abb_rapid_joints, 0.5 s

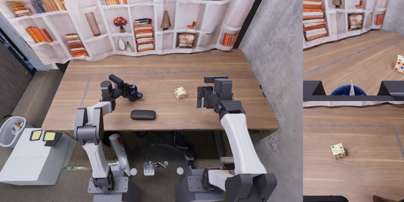R joints 0 72 72 -41 -1 -1, 338 -251 235, 75 1 -66, 2 -100 0, 74. L joints 1 117 68 33 40 6, 534 153 116, 75 -64 -20, -64 -77 7, 28. Camera -105 7 913, 56 2 -83, -1 -100 -3
T_ROB_R: MoveAbsJ [-0.3,71.8,71.8,-41.1,-0.9,-1.1], vmax, fine, tool0;
T_ROB_R: g_MoveTo 73.7;
T_ROB_L: MoveAbsJ [0.7,116.5,68.0,33.4,40.4,6.0], vmax, fine, tool0;
T_ROB_L: g_MoveTo 28.3;

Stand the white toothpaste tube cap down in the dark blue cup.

T_ROB_L: MoveAbsJ [3.4,108.3,66.6,24.0,42.9,8.3], vmax, fine, tool0;
T_ROB_L: g_MoveTo 27.6;
